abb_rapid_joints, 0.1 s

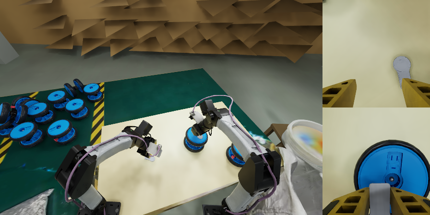R joints 16 100 91 -62 -7 -16, 374 -187 176, 27 20 -94, 55 -84 -2, 22. L joints -33 96 64 -37 16 79, 287 71 91, 14 -42 -90, -88 36 -31, 52. Camera -71 19 842, 68 1 -73, 3 -100 2
T_ROB_R: MoveAbsJ [15.6,100.2,90.8,-62.0,-7.0,-16.5], vmax, fine, tool0;
T_ROB_R: g_MoveTo 22.0;
T_ROB_L: MoveAbsJ [-32.9,95.8,64.5,-37.5,15.9,79.2], vmax, fine, tool0;
T_ROB_L: g_MoveTo 52.4;

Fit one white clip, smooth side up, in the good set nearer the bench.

T_ROB_R: MoveAbsJ [15.2,100.0,91.6,-62.9,-6.6,-16.1], vmax, fine, tool0;
T_ROB_R: g_MoveTo 17.7;
T_ROB_L: MoveAbsJ [-33.7,103.0,70.1,-51.1,13.8,67.0], vmax, fine, tool0;
T_ROB_L: g_MoveTo 52.6;
